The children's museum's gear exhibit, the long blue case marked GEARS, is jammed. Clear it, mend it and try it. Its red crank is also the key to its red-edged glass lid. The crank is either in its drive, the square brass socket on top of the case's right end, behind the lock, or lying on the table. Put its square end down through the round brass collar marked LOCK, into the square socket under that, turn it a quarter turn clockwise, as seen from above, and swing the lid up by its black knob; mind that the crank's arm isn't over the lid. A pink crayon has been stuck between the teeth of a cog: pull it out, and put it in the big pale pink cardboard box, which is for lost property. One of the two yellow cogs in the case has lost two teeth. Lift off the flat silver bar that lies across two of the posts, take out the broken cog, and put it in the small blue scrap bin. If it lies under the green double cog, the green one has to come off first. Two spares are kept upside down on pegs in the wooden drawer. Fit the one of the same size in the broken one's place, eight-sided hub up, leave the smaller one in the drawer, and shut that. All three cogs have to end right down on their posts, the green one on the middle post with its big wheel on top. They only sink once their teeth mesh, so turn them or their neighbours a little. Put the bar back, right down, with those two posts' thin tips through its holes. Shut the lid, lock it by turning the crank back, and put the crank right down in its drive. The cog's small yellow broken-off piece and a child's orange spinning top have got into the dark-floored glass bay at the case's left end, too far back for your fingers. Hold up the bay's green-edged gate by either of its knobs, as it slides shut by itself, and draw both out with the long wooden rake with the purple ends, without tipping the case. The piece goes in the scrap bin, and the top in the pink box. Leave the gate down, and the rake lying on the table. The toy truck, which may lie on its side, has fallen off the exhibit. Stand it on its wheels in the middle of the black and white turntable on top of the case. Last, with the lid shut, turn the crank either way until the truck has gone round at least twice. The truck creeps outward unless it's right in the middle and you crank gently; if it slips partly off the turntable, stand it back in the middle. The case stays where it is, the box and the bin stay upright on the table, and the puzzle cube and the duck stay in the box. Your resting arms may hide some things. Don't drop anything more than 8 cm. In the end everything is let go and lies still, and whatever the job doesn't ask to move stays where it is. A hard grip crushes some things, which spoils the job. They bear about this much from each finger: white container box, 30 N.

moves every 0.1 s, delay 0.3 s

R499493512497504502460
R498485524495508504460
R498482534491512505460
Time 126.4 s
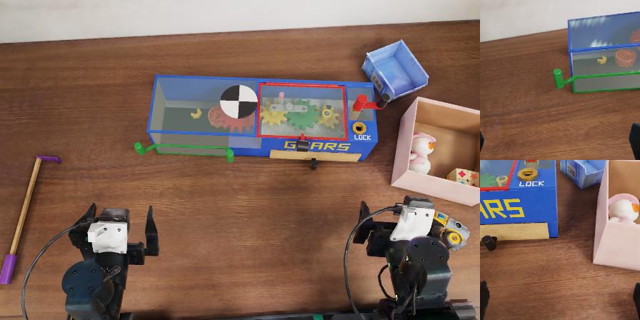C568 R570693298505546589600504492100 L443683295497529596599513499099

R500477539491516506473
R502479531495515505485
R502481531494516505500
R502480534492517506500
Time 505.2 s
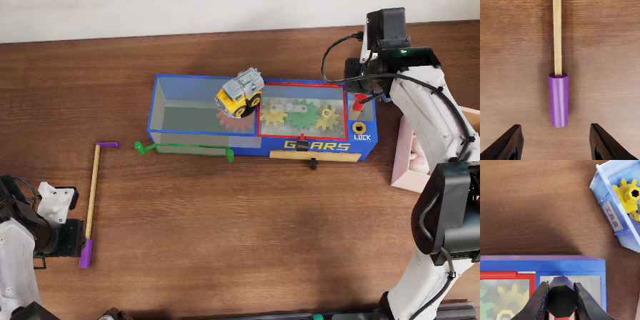C568 R563688367503587549600500493018 L413705282500599510600500502046

R517501493
R518501490
R519500488
R520501486499502499500
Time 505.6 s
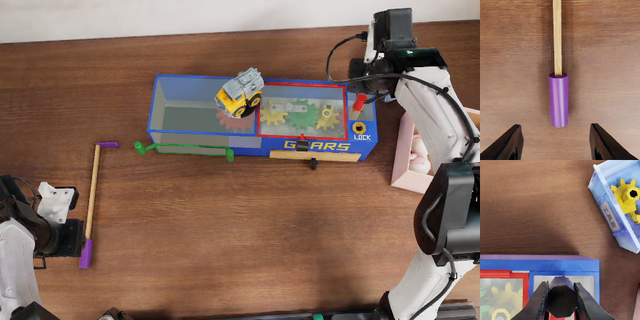C568 R564688367501587549600502495018 L413705282500599510600500502046

R519501484498502499500
R517501484
R514501483
R512501483
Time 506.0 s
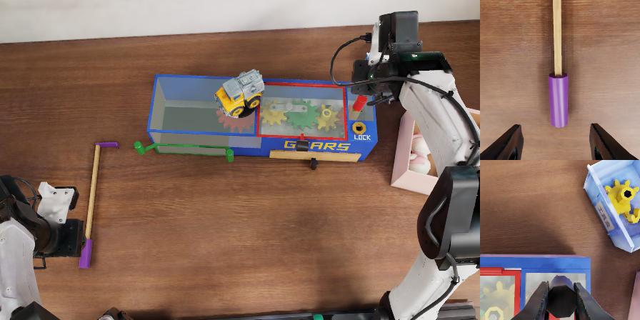C568 R567688366502587550600501494018 L413705282500599510600500502046

R510501483
R508501484
R507501484
R506501485
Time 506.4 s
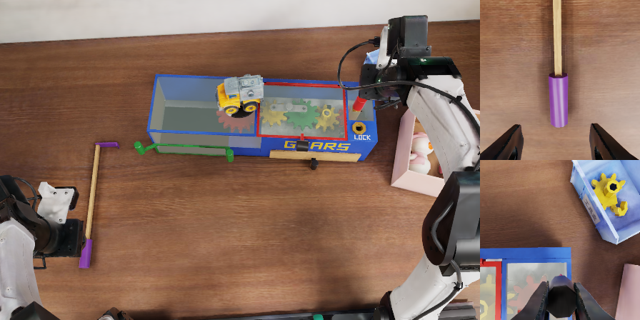C568 R570688363504587549600500492018 L413705282500599510600500502046

R504500485
R501500485
R500500485
R500499484
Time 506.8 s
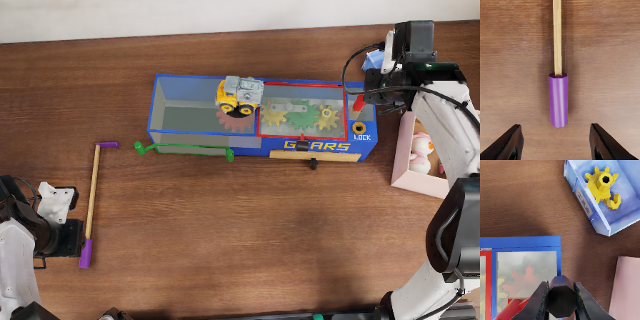C568 R572688361505587549600499491018 L413705282500599510600500502046

R499499485
R498499485
R498499485
R497498485
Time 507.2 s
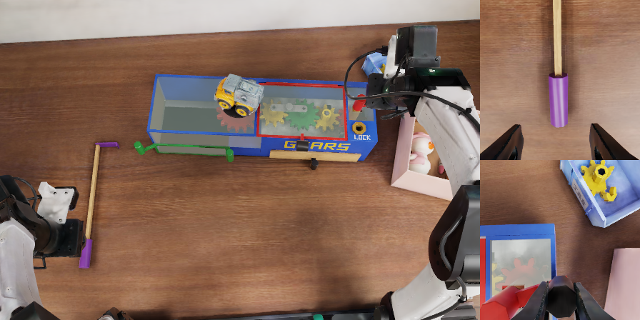C568 R573688358506587548600499491018 L413705282500599510600500502046

R497498486
R497498487
R497498489
R495498490
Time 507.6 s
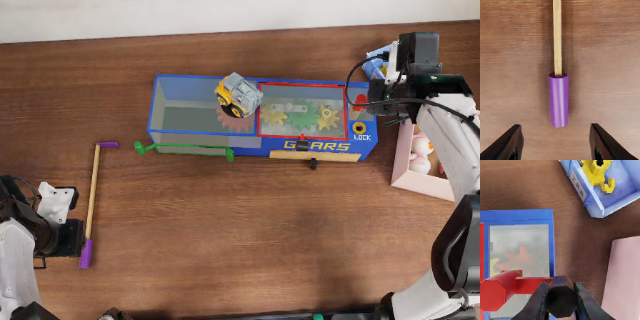C568 R573688354506588548600499491018 L413705282500599510600500502046

R494497491
R492498490
R490497490
R489497490
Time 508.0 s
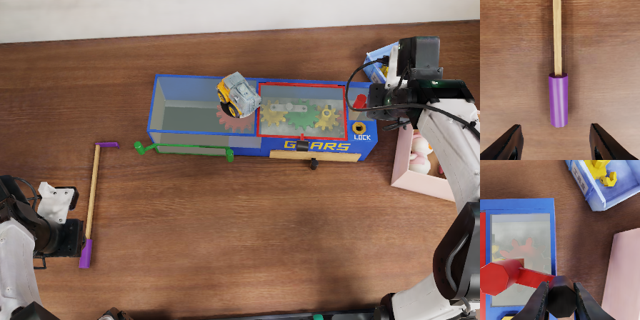C568 R572688352505588548600499491018 L413705282500599510600500502046

R489498490
R488498490
R487498490
R486497490
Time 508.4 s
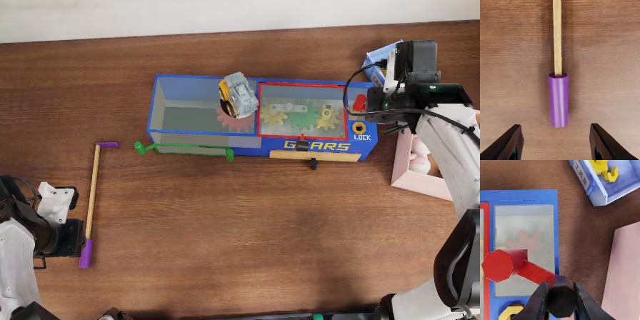C568 R571688350506588547600498491018 L413705282500599510600500502046

R486498490
R488497493
R488498495501499503500
R486497496501499503500
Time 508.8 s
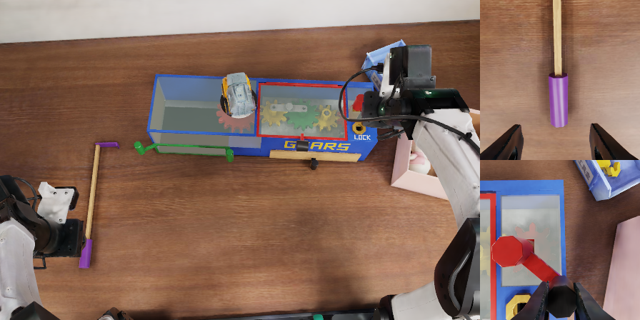C568 R569687347506588547600498491018 L413705282500599510600500502046

R484498496501499503500
R481498496501498503500
R480498496501498504500
R478498497501497505500
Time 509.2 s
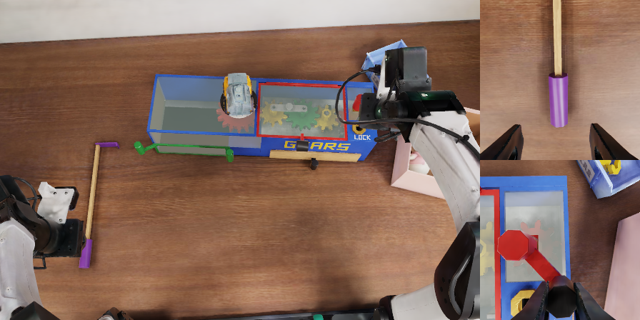C568 R568687347508588547599496490018 L413705282500599510600500502046

R477498498502497505500
R476498499502496505500
R475498499502496505500
R476498501502496505500
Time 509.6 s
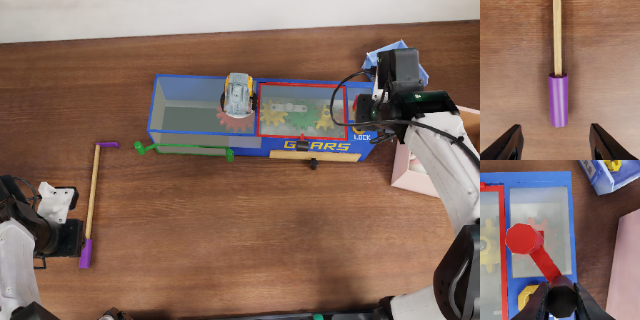C568 R567687346510588547599495488018 L413705282500599510600500502046

R479498502502496505500
R482498504502497505500
R484498507502498505500
R483498509502498504500
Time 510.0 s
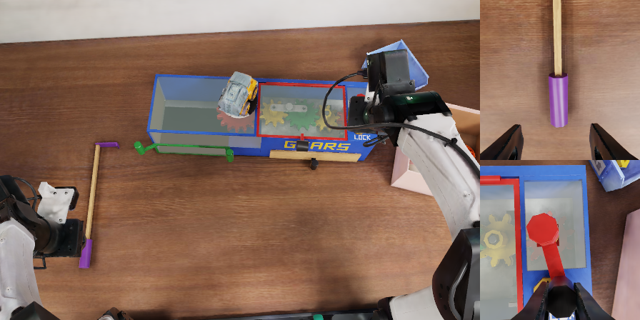C568 R563687345509588546599495490018 L413705282500599510600500502046

R483498511502498504500
R483498513502498504500
R484498514502498504500
R486499515503499503500
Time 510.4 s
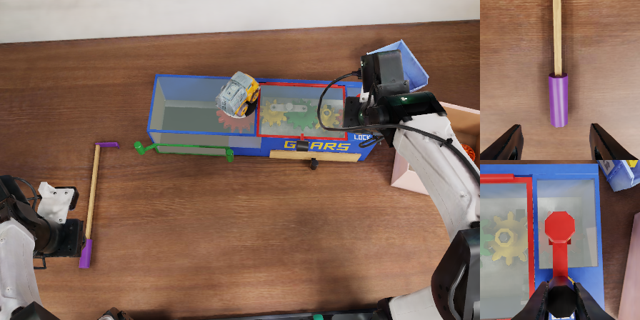C568 R560687345508588547599496491018 L413705282500599510600500502046

R486499516503499503500
R488499516503500503500
R489499516502500503500
R490499516502500502500
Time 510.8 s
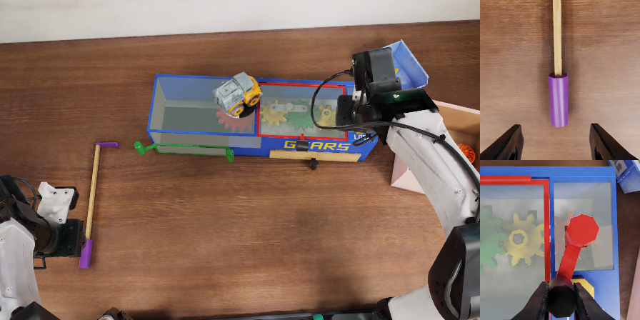C568 R556688346506588546600497492018 L413705282500599510600500502046

R492499517502500502500
R495500517
R496500517
R498500517
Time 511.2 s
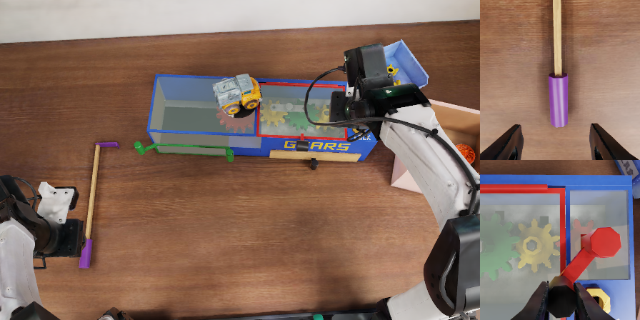C568 R553688349504588547600499493018 L413705282500599510600500502046

R499500517
R500500517
R501500517
R501501516
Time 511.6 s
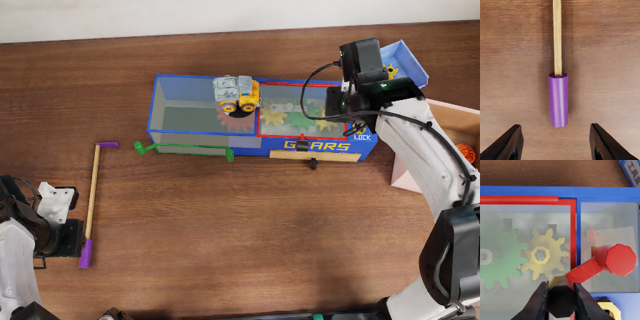C568 R552688351503588547600500494018 L413705282500599510600500502046

R502501516
R502501516
R501501516
R501501516
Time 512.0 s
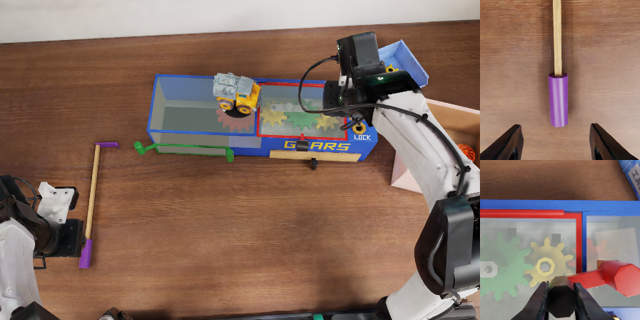C568 R551688354502588547600500494018 L413705282500599510600500502046

R501501513
R503501513
R504500513
R505500515
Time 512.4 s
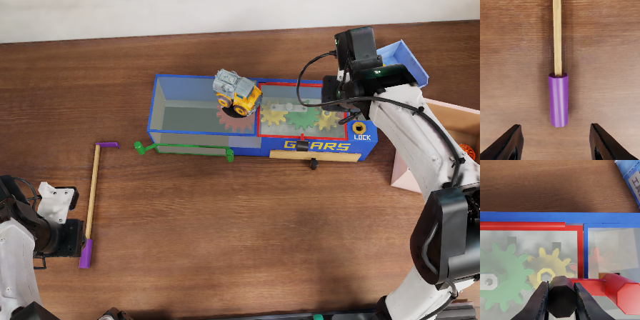C568 R551688357503588547600499494018 L413705282500599510600500502046

R505500516
R505500516
R506500517
R507500517
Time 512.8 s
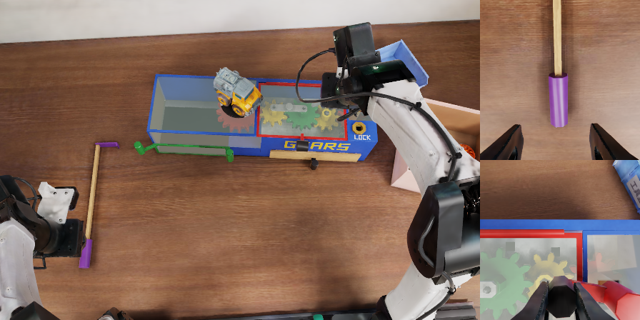C568 R551688359505588547600498493018 L413705282500599510600500502046

R507500517
R507500517
R507500518
R506500516
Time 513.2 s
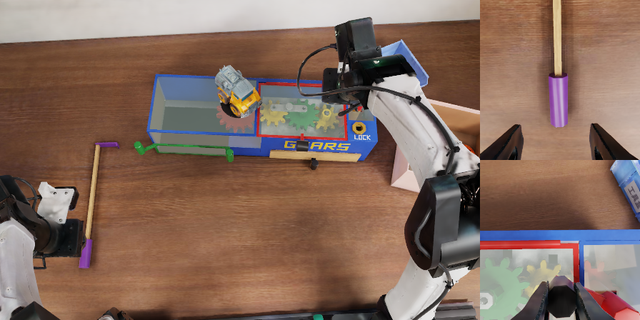C568 R552688362505588547600498492018 L413705282500599510600500502046

R508499515503500502500
R509500514503500502500
R511500515
R513500515
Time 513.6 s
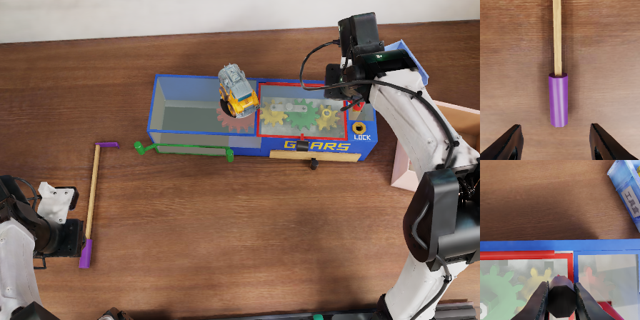C568 R553688363505588546600498492018 L413705282500599510600500502046

R514500516
R515500515
R516500515
R516500515
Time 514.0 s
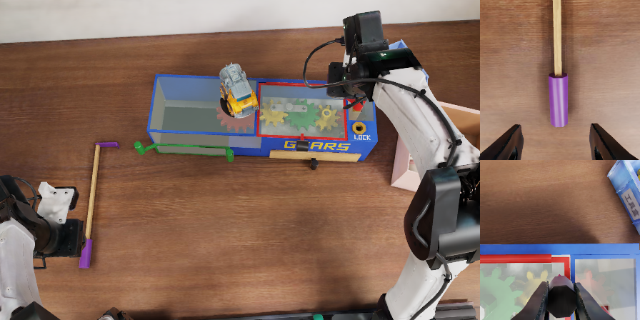C568 R554688364503588547600500493018 L413705282500599510600500502046

R517500515
R518500514
R515500513
R515500511
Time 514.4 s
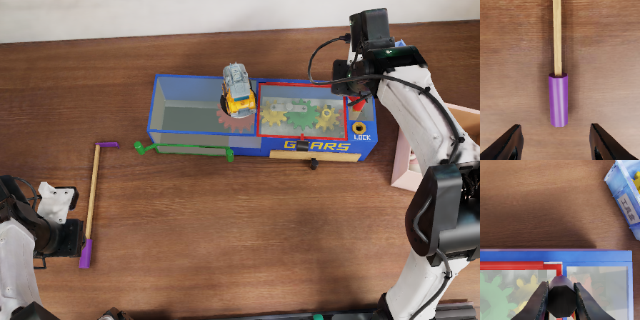C568 R557688366503588547600501493018 L413705282500599510600500502046

R517500509
R519500507
R521500506
R522500504
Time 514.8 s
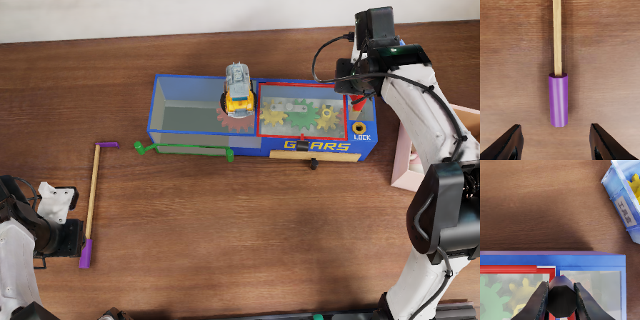C568 R558688366502588547600501494018 L413705282500599510600500502046

R524501502502502498500
R524501501501502498500
R524501499
R523501497
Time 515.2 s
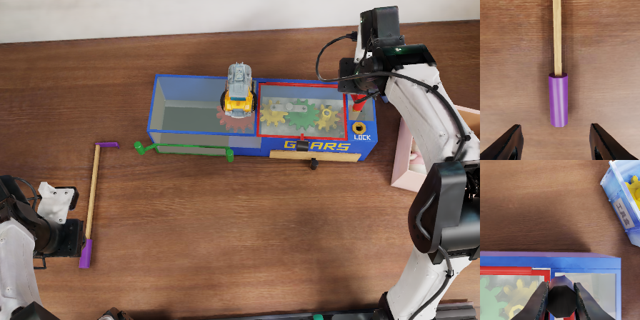C568 R560688367501588547600502495018 L413705282500599510600500502046

R523501496501502499500
R523501495501503498500
R522501492501503498500
R521501490500503498500
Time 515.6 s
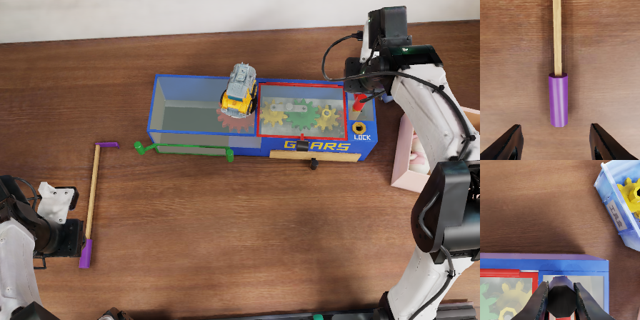C568 R563688367500588548600502495018 L413705282500599510600500502046

R521501488499503498500
R521501486499503499500
R520501484
R518501483
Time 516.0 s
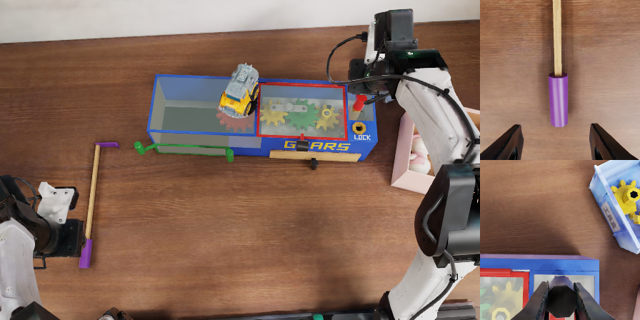C568 R564688367501587549600502495018 L413705282500599510600500502046

R515501483
R512501483
R510501483
R508501484
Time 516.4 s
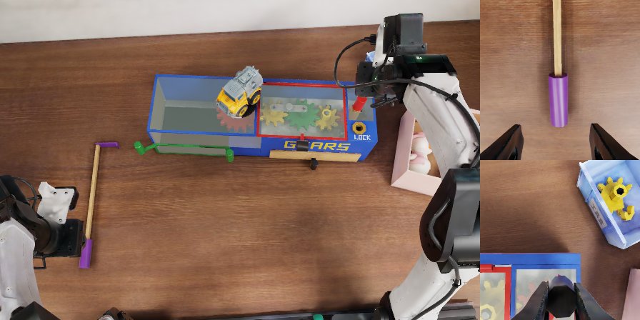C568 R568688365503587550600501493018 L413705282500599510600500502046

R507500484
R505500486
R503500485
R501500485
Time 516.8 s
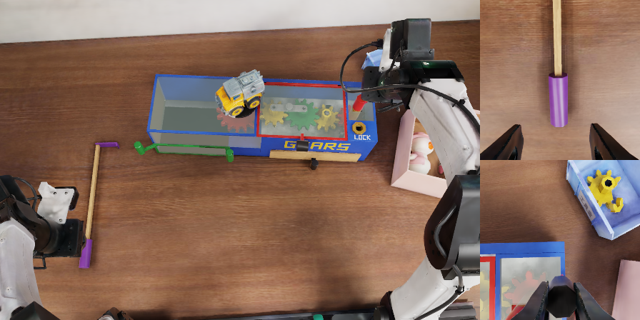C568 R572688362505587549600500491018 L413705282500599510600500502046

R500500484
R500499485
R499499485
R498499485
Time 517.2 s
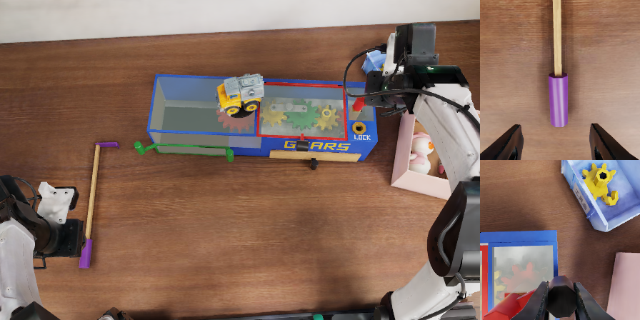C568 R573688359505587549600499490018 L413705282500599510600500502046

R498499485
R497498485
R496498486
R496498486
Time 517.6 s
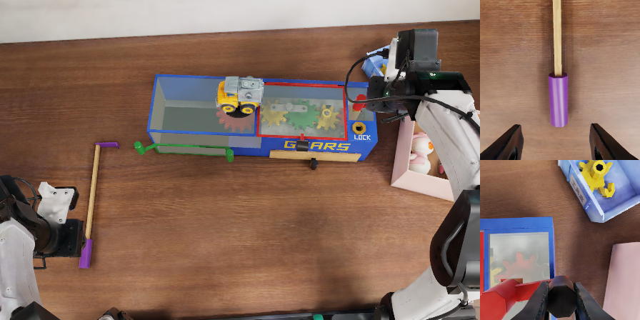C568 R573688356506587548599499490018 L413705282500599510600500502046

R497498489
R495498490
R493497491
R492497490
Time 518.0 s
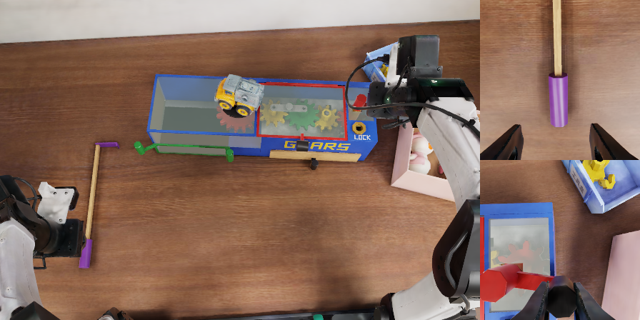C568 R573688352505588548600499490018 L413705282500599510600500502046

R491497490
R489497490
R488497490
R487497490
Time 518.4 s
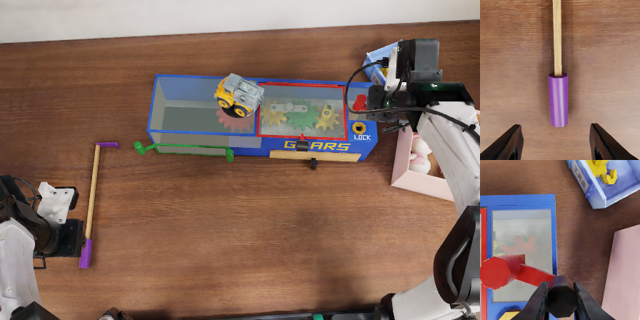C568 R572688351505588548600499491018 L413705282500599510600500502046

R487497490
R486497490
R486497490501498502500
R488497493501498502500
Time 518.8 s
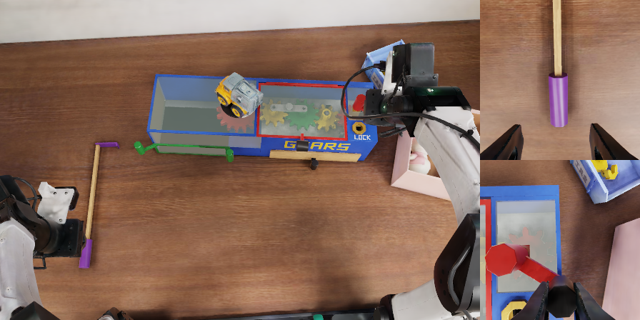C568 R570688349507588548600498490018 L413705282500599510600500502046

R487497495501498503500
R486497496501499503500
R483497496501498503500
R481498496501498504500
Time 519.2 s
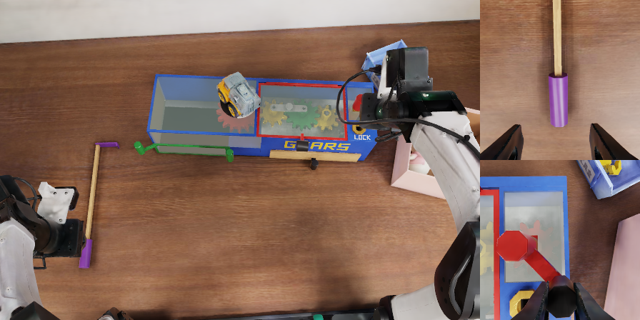C568 R569688347507588548600497491018 L413705282500599510600500502046

R480498497501498504500
R478498497501497505500
R477498498501497505500
R476498499502496505500
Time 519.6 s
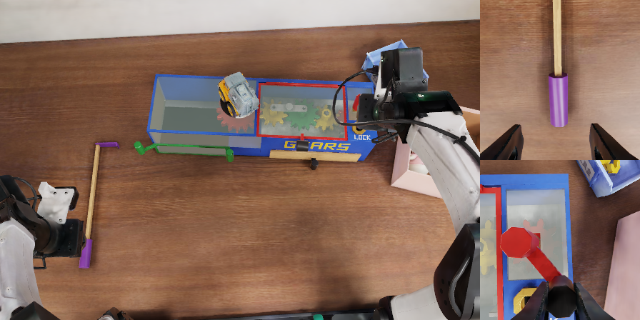C568 R568687346509588547599495489018 L413705282500599510600500502046

R476498500502496505500
R476498501502496505500
R479498502502497505500
R481498504503497505500
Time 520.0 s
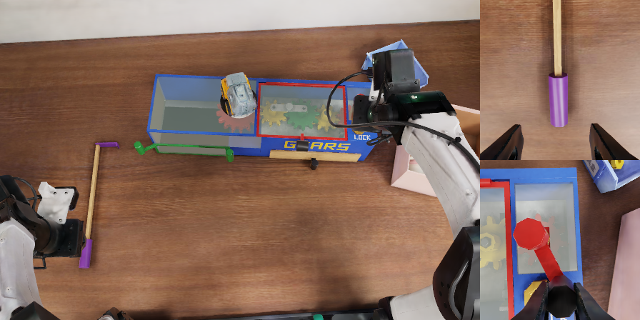C568 R565687345510588546599495489018 L413705282500599510600500502046

R483498507503497505500
R484498509502498505500
R483499511502498504500
R483499513502498504500
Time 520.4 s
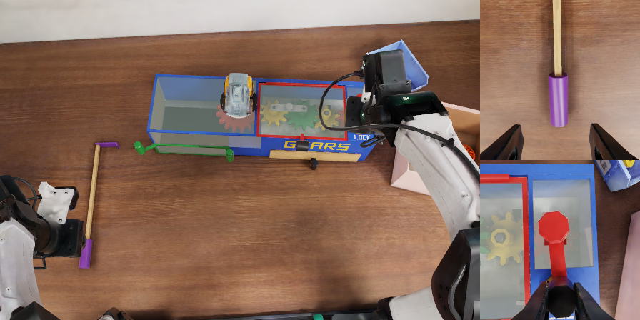C568 R562687345508588546599496490018 L413705282500599510600500502046

R483499514502498504500
R485499515502499504500
R487499516503499503500
R488499516503500503500
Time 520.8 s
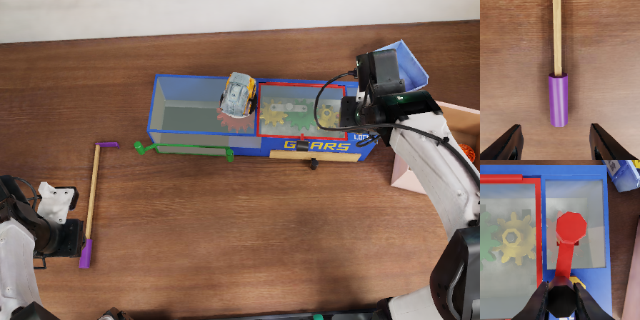C568 R559687345507588547600497492018 L413705282500599510600500502046

R490499516502501502500
R490500516502501502500
R493500516502501502500
R495500516
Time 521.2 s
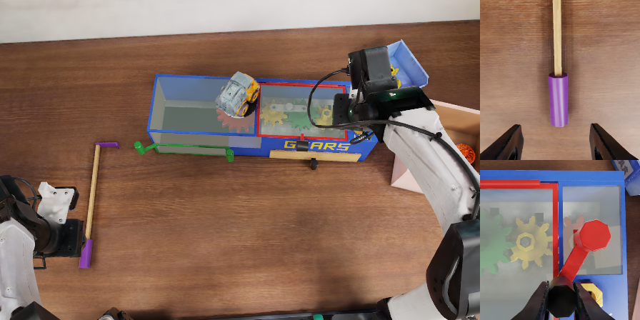C568 R555688347505588547600498493018 L413705282500599510600500502046

R496500517
R498500517
R499500517
R500500516
